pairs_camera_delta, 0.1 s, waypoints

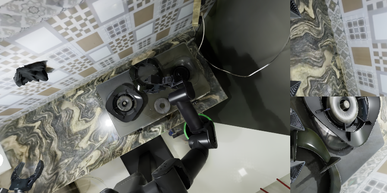R 3 -70 951, -63 5 77, 4 -99 10, 56. L -663 371 837, -8 -74 67, 99 -11 -2, 103. Camera 1146, -1 -10 -100

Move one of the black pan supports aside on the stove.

R: position x=-1 y=+2 z=+7 rotation rx=-0.3 ry=-0.6 rz=+0.4 grip=-41
